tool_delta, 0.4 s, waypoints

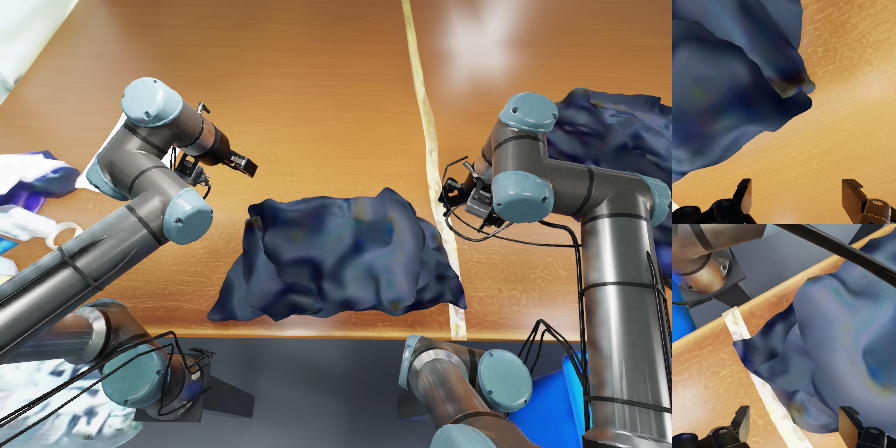R 297 669 413, 0 100 0, -87 0 50, 74. L -221 645 543, 19 91 36, -89 0 46, 75. Camera 1004, 1 86 51, 100 -1 0

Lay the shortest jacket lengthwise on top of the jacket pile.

R498499499500500500501 L500502498500500500501
